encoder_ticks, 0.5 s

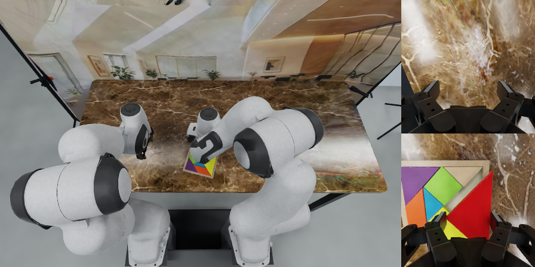R joints 8 9 17 -154 -8 162 -86, 368 -33 54, 0 0 -100, 96 -27 0, 64. L joints -13 -17 18 -167 11 150 -124, 340 243 123, 0 0 -100, 97 -26 0, 85. Camera -139 9 1144, 48 -1 -88, -1 -100 1
2140,2148,2244,301,1956,3890,1066,64,1902,1859,2258,153,2171,3760,636,85

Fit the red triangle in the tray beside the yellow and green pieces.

2149,2152,2247,302,1950,3893,1078,24,1902,1859,2258,153,2171,3760,636,85
